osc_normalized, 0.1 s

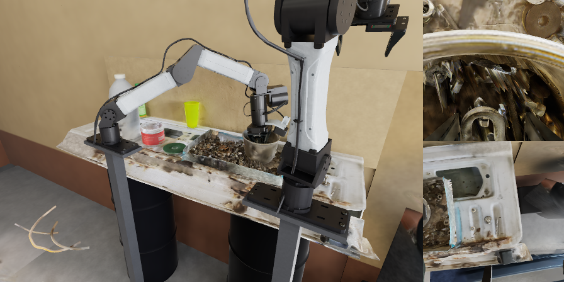R 270 -358 411, 49 -1 -87, -2 -100 0, 98. L 335 -103 67, 0 -16 -99, -100 -9 2, 45. Camera -448 -387 440, 77 50 -40, 54 -84 0

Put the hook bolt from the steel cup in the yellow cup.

[0.000, 0.000, 0.000, 0.000, 0.000, 0.000, -1.00, -0.002, -0.005, 0.014, 0.000, 0.000, 0.000, -0.09]
